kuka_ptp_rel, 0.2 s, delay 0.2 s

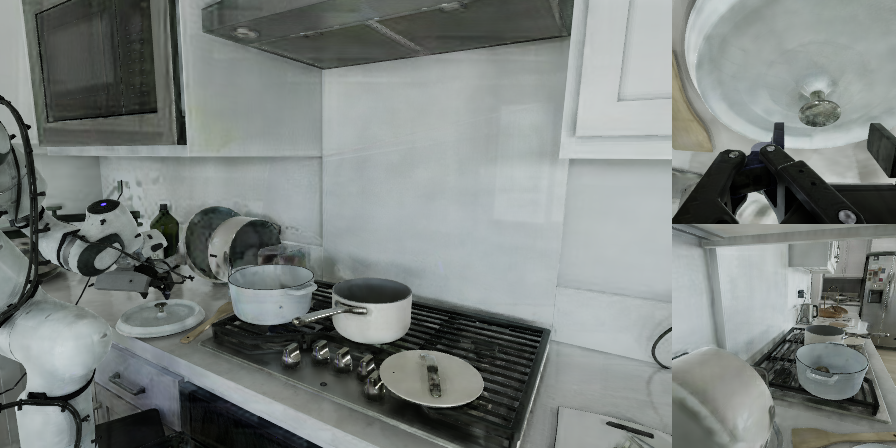R joints 32 -30 39 -165 43 170 -20, 231 397 85, 34 42 -84, -78 63 0, 63. Camera 72 -816 489, 53 83 -17, 84 -54 0

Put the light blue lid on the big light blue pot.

PTP_REL {A1 -0.51, A2 1.63, A3 0.44, A4 0.45, A5 -0.15, A6 1.22, A7 -0.12}
